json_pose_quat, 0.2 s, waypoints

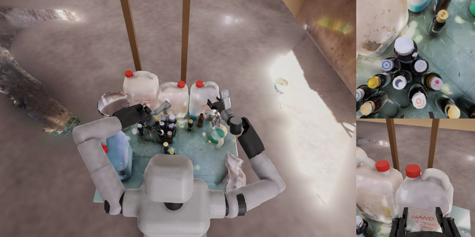R 608 -215 336, 88 32 -35, 34 -94 0, 49. L 494 123 165, 17 -18 -97, -71 -70 1, 44. Camera -166 -13 1310, 55 0 -84, 2 -100 1
{"right": {"position": [0.608, -0.215, 0.336], "rotation": [0.098, -0.808, -0.145, -0.563], "gripper": 0.049}, "left": {"position": [0.494, 0.123, 0.165], "rotation": [0.052, 0.915, -0.382, 0.115], "gripper": 0.044}}

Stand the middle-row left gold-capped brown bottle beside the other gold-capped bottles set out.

{"right": {"rotation": [0.098, -0.808, -0.145, -0.562], "gripper": 0.050}, "left": {"position": [0.547, 0.178, 0.143], "rotation": [0.037, 0.953, -0.278, 0.114]}}
